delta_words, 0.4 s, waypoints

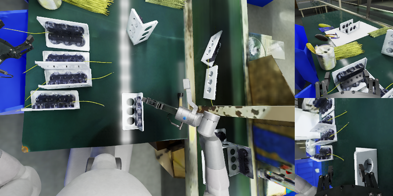R 177 577 23, -77 52 37, 57 82 3, 54. L -249 471 205, 39 25 89, 91 3 -41, 70. Camera 701, 29 96 6, 96 -29 0

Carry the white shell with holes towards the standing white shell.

R left 12 down 46 near 4 tipnear 6 ccw 7 tipleft 3 close 1
